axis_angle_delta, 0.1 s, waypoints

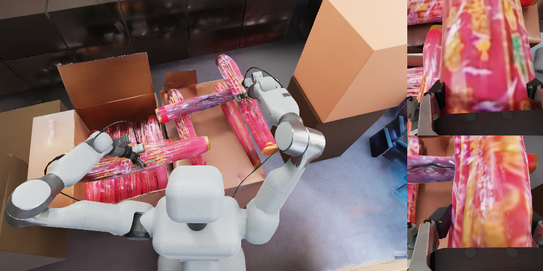R 660 -218 1014, 50 17 -85, 32 -95 0, 77. L 349 269 892, 15 -45 -88, -95 -31 0, 77. Camera -170 -32 2023, 51 1 -86, 1 -100 -1

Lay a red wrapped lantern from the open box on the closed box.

right position: 0.0 0.0 0.0; gripper: 3.6
left position: 0.8 -3.7 -0.2; rotation: -0.18 -0.38 -0.91 0.9; gripper: 3.6
